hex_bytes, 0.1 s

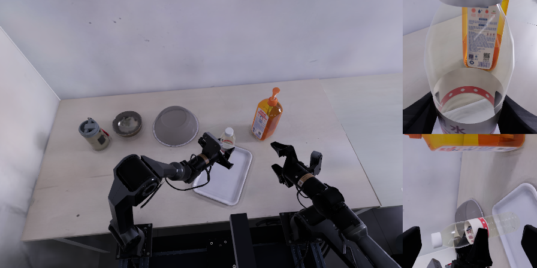R 239 734 366, -40 41 82, 18 91 -37, 99. L 76 814 455, 67 35 66, 70 0 -71, 54. Camera 937, -2 85 53, 100 3 0

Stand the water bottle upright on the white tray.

8008008008008008000007EA7F77FD80980B8151DA
